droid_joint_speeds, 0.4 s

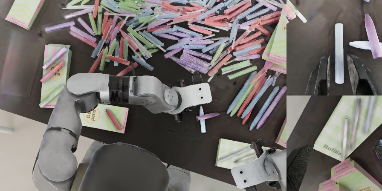R joints -94 -112 115 -25 -12 -17 52, 159 -285 72, 3 -6 -100, 77 64 -2, 82. L joints -69 21 -67 5 -78 56 21, 262 -87 17, 26 -49 -83, -88 -48 1, 21. Camera 92 -3 951, 15 5 -99, 32 -95 0

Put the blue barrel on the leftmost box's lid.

[0.00, 0.00, 0.00, 0.00, 0.00, 0.00, 0.00, 0.00, 0.01, -0.02, -0.03, 0.06, 0.05, -0.04, -0.06, 1.00]
